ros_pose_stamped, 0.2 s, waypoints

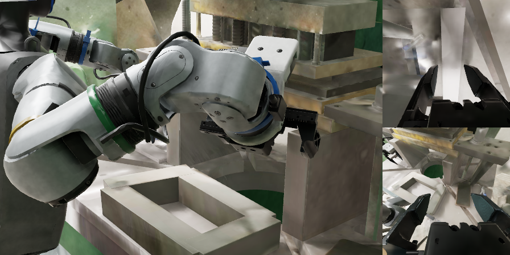R 157 -348 202, 72 38 -58, 45 -89 -2, 82. L 310 173 16, 6 -25 -97, -100 0 -6, 51. Camera -273 -755 421, 58 75 -32, 79 -61 0
right_pose: {position: {x: 0.1571, y: -0.3476, z: 0.2020}, orientation: {x: -0.866, y: -0.203, z: -0.443, w: 0.116}}
right_gripper: {position: 0.0818}
left_pose: {position: {x: 0.3102, y: 0.1734, z: 0.0161}, orientation: {x: 0.698, y: -0.704, z: 0.110, w: 0.066}}
left_gripper: {position: 0.0511}

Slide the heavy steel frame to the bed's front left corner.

right_pose: {position: {x: 0.1572, y: -0.3474, z: 0.2021}, orientation: {x: -0.866, y: -0.203, z: -0.443, w: 0.116}}
left_pose: {position: {x: 0.3093, y: 0.1740, z: 0.0152}, orientation: {x: 0.698, y: -0.705, z: 0.106, w: 0.063}}
left_gripper: {position: 0.0521}
